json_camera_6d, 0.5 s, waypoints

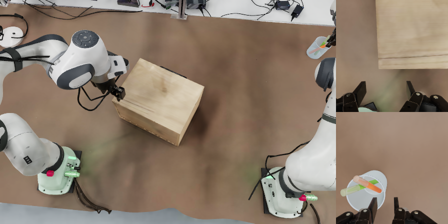R 857 -367 1255, 0 38 93, -42 84 -34, 32. L -230 -69 971, -1 38 92, 89 42 -16, 70. Camera 1164, 1 -39 -92
{"right": {"position": [0.857, -0.367, 1.255], "rotation": [0.907, 0.388, -0.162, -0.420, 0.842, -0.340], "gripper": 0.032}, "left": {"position": [-0.230, -0.069, 0.971], "rotation": [0.446, -0.825, 0.346, 0.895, 0.416, -0.162], "gripper": 0.070}}

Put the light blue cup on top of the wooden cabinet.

{"right": {"position": [0.857, -0.376, 1.257], "rotation": [0.914, 0.376, -0.155, -0.406, 0.852, -0.329], "gripper": 0.032}, "left": {"position": [-0.230, -0.069, 0.971], "rotation": [0.446, -0.825, 0.347, 0.895, 0.416, -0.162], "gripper": 0.070}}
